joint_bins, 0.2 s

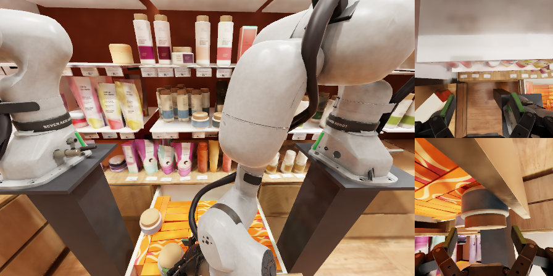R joints 116 80 2 -88 -113 135 -13, -174 93 274, 38 65 -66, -86 51 1, 91. L joints 27 -86 32 -157 15 97 39, 137 683 956, 49 -1 -87, 1 -100 2, 91. Camera -427 -3 851, 89 -3 -46, -2 -100 1

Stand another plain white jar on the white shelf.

127 130 127 132 128 130 126 254 128 128 128 128 128 128 128 255
